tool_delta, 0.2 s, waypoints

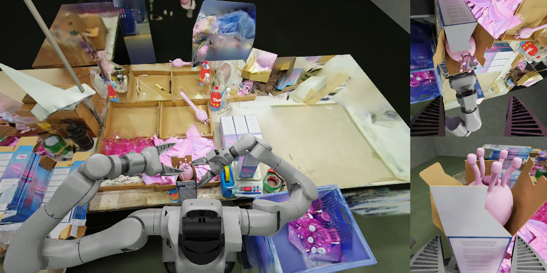R -37 998 440, -78 58 -24, -30 0 96, 118. L -93 779 424, 64 61 46, -32 -33 89, 108. Camera 1280, 2 82 56, 100 -3 0

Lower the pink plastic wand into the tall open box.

R499502486499500500502 L500500500500500500502
